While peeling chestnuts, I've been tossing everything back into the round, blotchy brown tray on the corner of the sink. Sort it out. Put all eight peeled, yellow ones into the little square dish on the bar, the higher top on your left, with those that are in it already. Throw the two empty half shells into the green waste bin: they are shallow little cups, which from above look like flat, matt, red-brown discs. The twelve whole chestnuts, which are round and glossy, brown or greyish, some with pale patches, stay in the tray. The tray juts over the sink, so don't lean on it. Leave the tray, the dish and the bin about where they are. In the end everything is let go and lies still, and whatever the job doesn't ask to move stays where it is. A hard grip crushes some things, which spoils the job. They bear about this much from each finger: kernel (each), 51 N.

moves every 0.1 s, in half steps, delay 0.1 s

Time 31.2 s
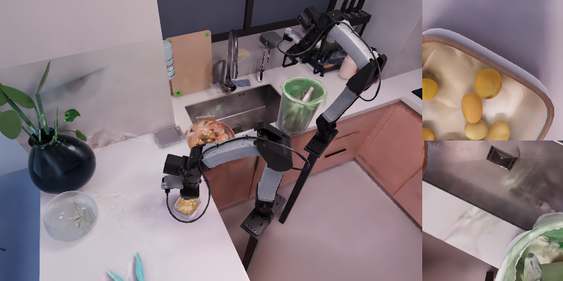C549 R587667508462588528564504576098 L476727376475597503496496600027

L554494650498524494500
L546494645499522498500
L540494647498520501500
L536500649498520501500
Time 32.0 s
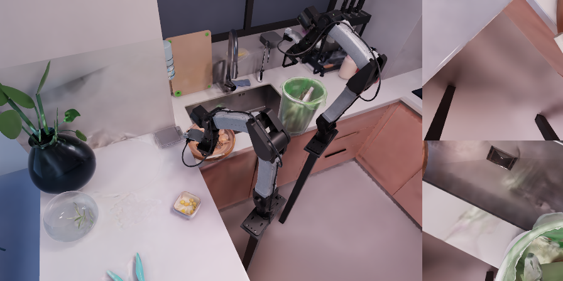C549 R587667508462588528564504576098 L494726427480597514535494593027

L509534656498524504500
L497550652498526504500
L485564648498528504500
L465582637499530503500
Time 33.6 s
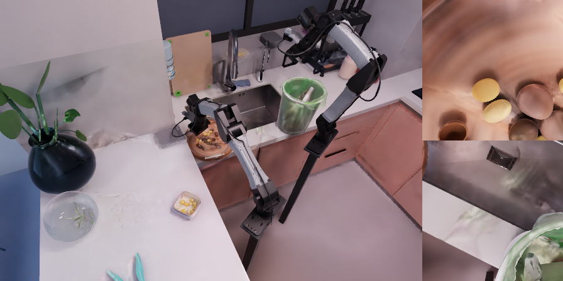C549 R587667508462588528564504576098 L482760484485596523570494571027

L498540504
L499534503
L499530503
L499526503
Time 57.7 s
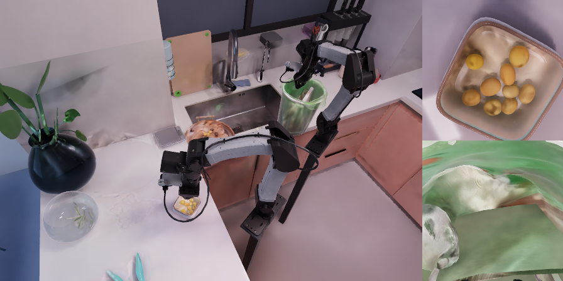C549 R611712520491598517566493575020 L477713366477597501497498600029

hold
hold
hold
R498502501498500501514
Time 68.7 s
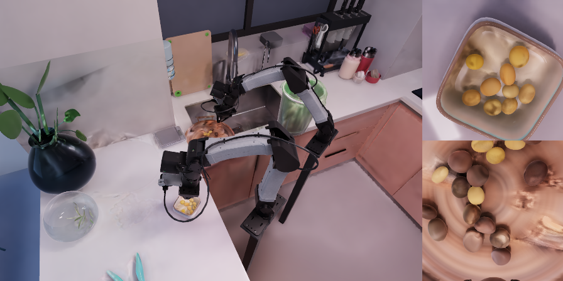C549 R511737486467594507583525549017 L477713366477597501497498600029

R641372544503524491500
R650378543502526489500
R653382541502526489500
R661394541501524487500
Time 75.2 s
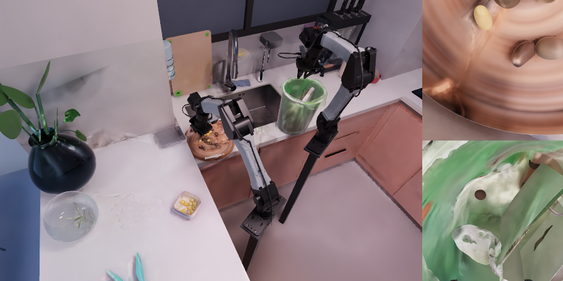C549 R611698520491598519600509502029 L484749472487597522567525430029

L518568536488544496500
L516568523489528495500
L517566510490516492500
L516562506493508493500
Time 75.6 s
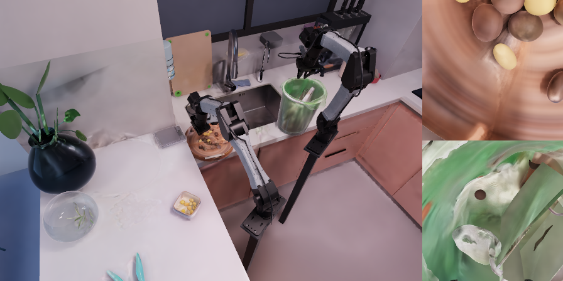C549 R611698520491598519600509502029 L483756480489597522550524417029

L517556503494506492500
L518552502495506493500
L515546504497504495500
L513544505498504494500
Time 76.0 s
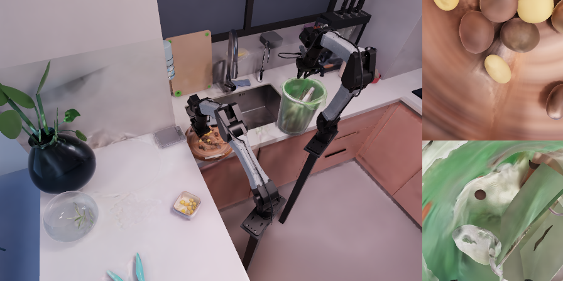C549 R611698520491598519600509502029 L483760480491598519549521416029

L514538507499504496500
L512532507499504496500
L513530505499504496500
L515530504498504494500
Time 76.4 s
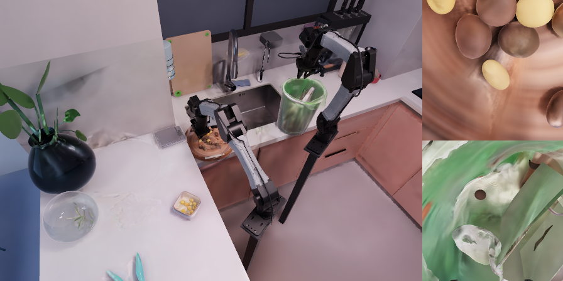C549 R611698520491598519600509502029 L483762480491598519549521416029

L515530504498504494500
L514530503498504494500
L514526500497504495500
L512516499
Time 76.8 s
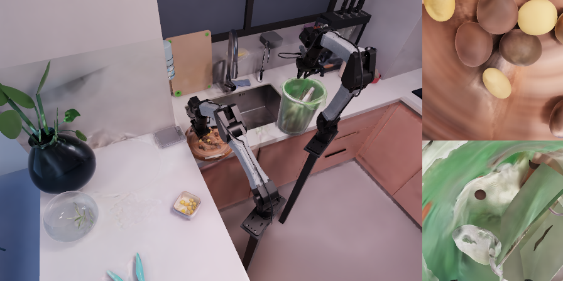C549 R611698520491598519600509502029 L484764481492598519549521415029

L506504501
hold
L498496501
L497496499
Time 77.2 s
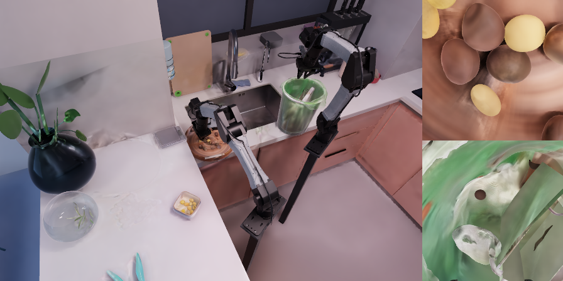C549 R611698520491598519600509502029 L485766481494598519548519414029

L497498499
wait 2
L498510501
L498524504
L497538507
L499550506
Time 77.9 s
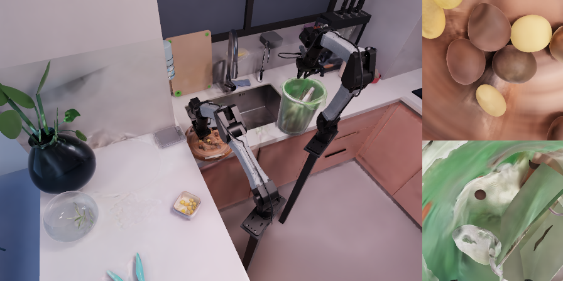C549 R611698520491598519600509502029 L485766481493598519548520415029

L499550506
L497542507
L497528509
L497520509
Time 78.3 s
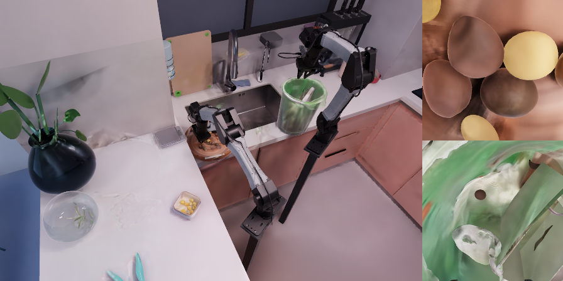C549 R611698520491598519600509502029 L485774482494598518548519414029

L497514507
L497514507
L499512506
L499510503
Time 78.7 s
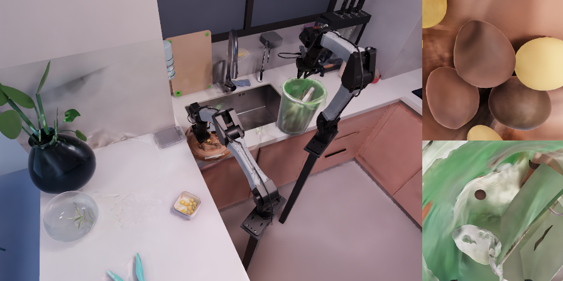C549 R611698520491598519600509502029 L484775483493598519548520415029

L501510502
L502508499
L502508499
L502508499
L502508499500500500495
L502508499500500500495
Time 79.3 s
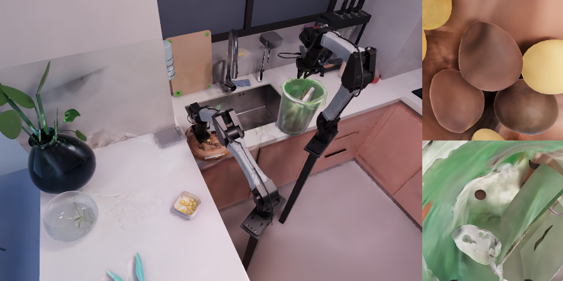C549 R611698520491598519600509502029 L484776483493598519548520415028

L502504499500500500492
L502502499500500500492
L503504498499500498492
L502504496497500499492
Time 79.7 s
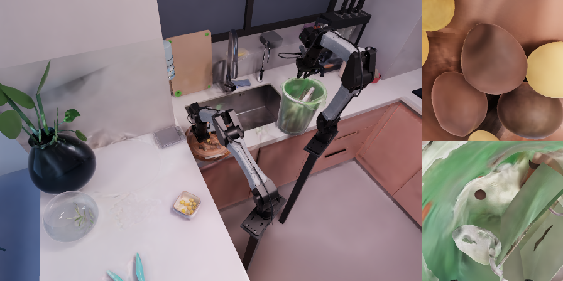C549 R611698520491598519600509502029 L484776483493598520548521415018

L502490499497500499493
L501476502499500498493
L498452501499500498495
L497430502500500500495
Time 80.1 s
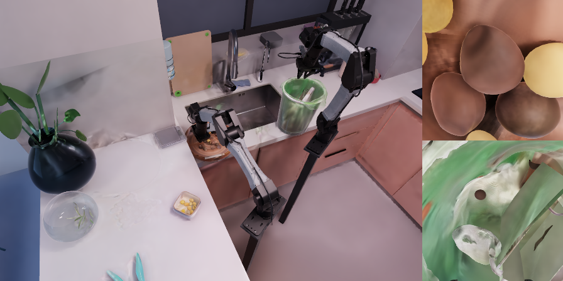C549 R611698520491598519600509502029 L484776483493598519548520414015

L497418495500492500506
L498408487503484501500
L496398481507476503500
L496394476509472503500
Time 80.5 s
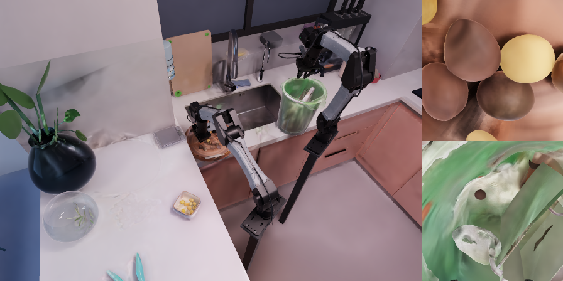C549 R611698520491598519600509502029 L486772480495599515550515415015

L493396471512466504500
L490402468513462505500
L492396450513454505500
L493384440514446507500
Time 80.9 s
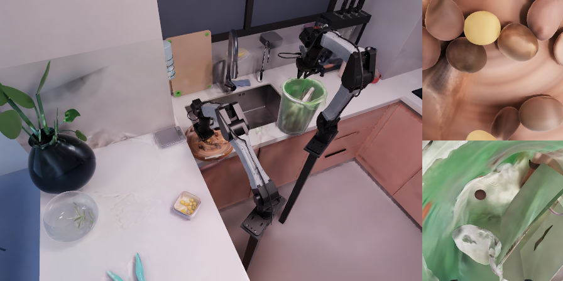C549 R611698520491598519600509502029 L490763474495599515561515422015

L491364419514432507500
L488350404517420508500
L483358383517412508500
L482372367516410506500
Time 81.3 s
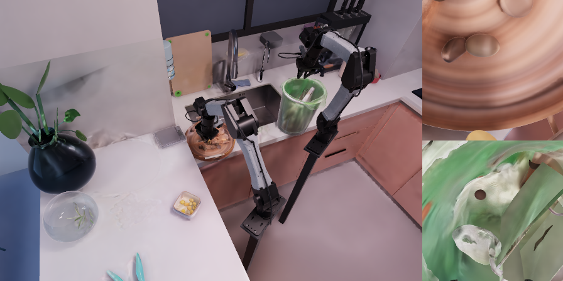C549 R611698520491598519600509502029 L493748459491598515581516443015

L476398354515408504500
L473418347514408503500
L470434339511410502500
L471444336511412502500
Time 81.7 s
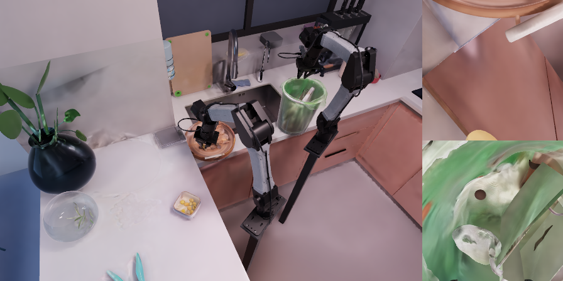C549 R611698520491598519600509502029 L491734437485598515597518483015

L468454333511412502500
L470460332508414502500
L468470333508416502500
L471476336507418500500
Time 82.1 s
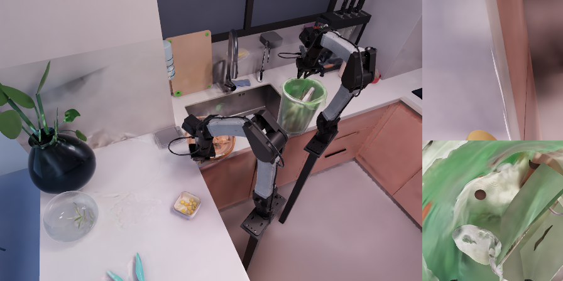C549 R611698520491598519600509502029 L486729410480597511595517527015

L475482350507426500500
L479486367507434500500
L486488394508446502500
L490488410508456502500
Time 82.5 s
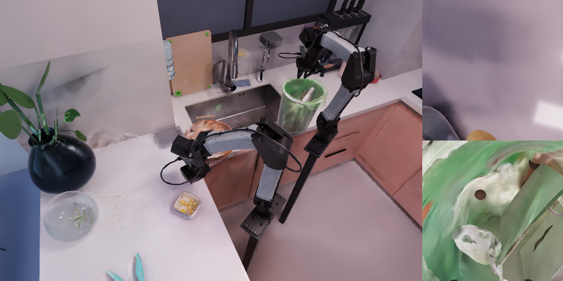C549 R611698520491598519600509502029 L481729386479598504578514561015

L490488429507466503500
L491486441505474504500
L493486451503484505500
L495486457503490505500
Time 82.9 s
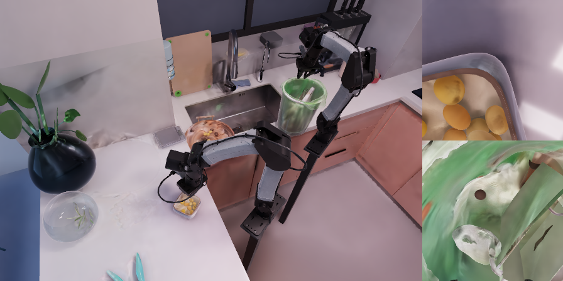C549 R611698520491598519600509502029 L479729375479598503566512574015

L495488465501496504500
L496488469
L496488476
L497488478
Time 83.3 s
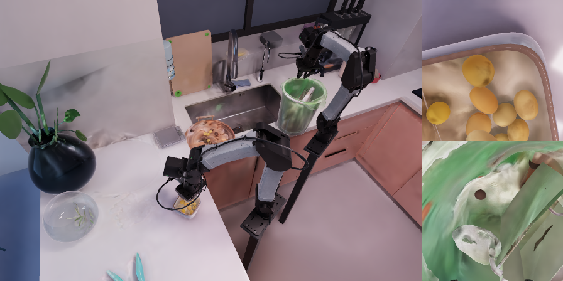C549 R611698520491598519600509502029 L478729370479598503563511577015

L498488482
L497488488
L499488491
L498488494
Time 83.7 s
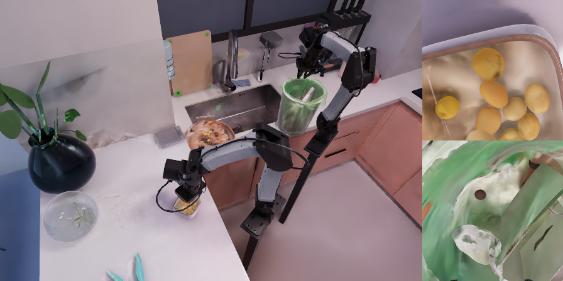C549 R611698520491598519600509502029 L478729369479598503564511576015

L498488494
L498488494
L498488494
L498488494
L498490497
L499494498
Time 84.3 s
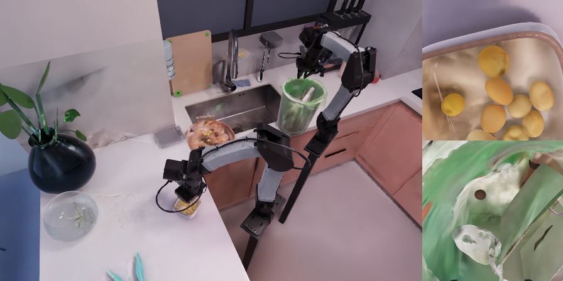C549 R611698520491598519600509502029 L478728368478598503564512576015

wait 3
L490506500
L480512499
L471526500
L464538500
